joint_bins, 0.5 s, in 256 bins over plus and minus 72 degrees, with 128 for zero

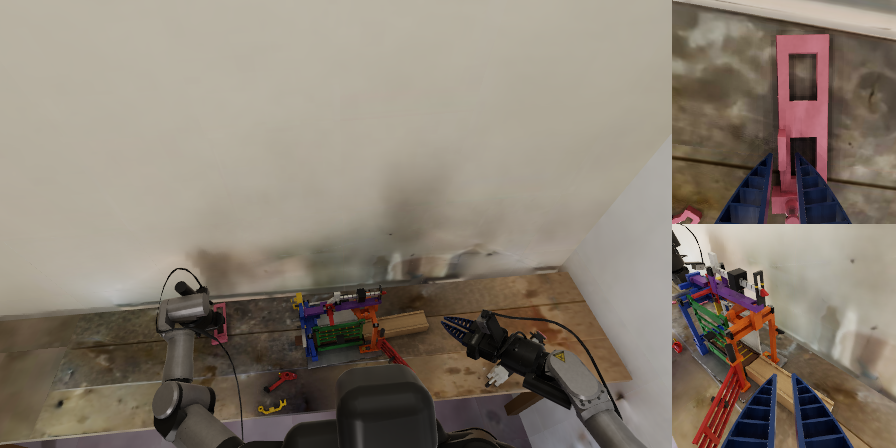R joints 66 -76 -58 -129 16 -36 4, 329 -280 270, 67 67 -32, 70 -71 0, 12. L joints -53 59 -23 -51 63 82 87, 496 464 30, 22 1 -98, 17 -98 3, 19. Camera -65 41 1203, 65 -4 -76, -9 -100 -3

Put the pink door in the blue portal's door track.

128 128 128 128 128 128 128 29 127 130 129 125 129 132 127 0
